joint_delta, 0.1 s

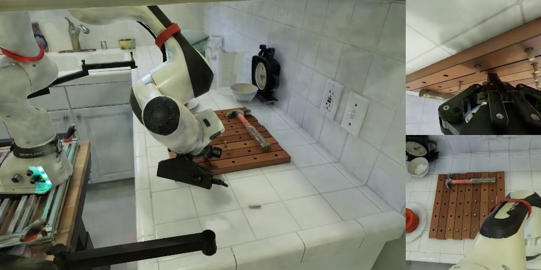R joints -31 14 -4 -130 59 124 -136, 496 -169 40, 38 58 -72, -84 54 0, 4. Camera 344 -796 500, 19 83 -52, 97 -23 0

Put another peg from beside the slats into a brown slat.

R500501500500501500499513
